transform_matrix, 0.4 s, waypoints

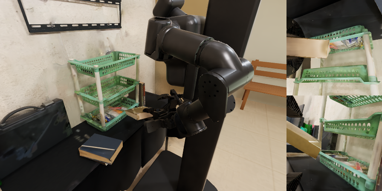R 152 -51 146, 67 73 -7, 10 -18 -98, 105. L 105 142 190, 89 -31 -34, 31 -16 94, 34. Camera -294 745 680, 51 -73 -45, -82 -57 0
right matrix: 0.732 0.095 0.674 0.152 -0.653 -0.183 0.735 -0.051 0.193 -0.979 -0.071 0.146; gripper: 0.105
left matrix: 0.344 0.306 0.888 0.105 0.938 -0.159 -0.308 0.142 0.047 0.938 -0.342 0.190; gripper: 0.034

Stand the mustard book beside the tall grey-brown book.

right matrix: 0.893 -0.196 0.404 0.139 -0.389 0.114 0.914 -0.014 -0.226 -0.974 0.025 0.155
left matrix: 0.344 0.307 0.887 0.105 0.938 -0.157 -0.309 0.142 0.044 0.939 -0.342 0.190; gripper: 0.000
